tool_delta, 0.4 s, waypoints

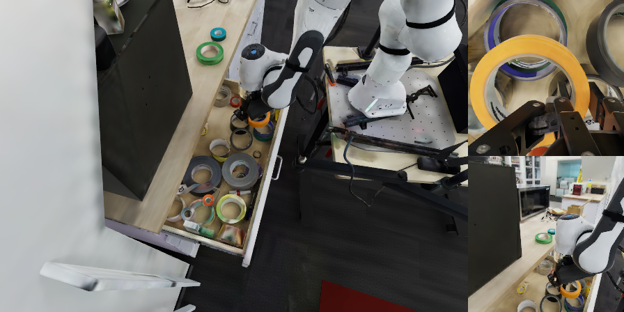R 61 868 610, 1 100 -1, -85 1 -53, 19. Camera 798, 0 89 45, 100 0 0

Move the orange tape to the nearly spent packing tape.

R514495504500499503481
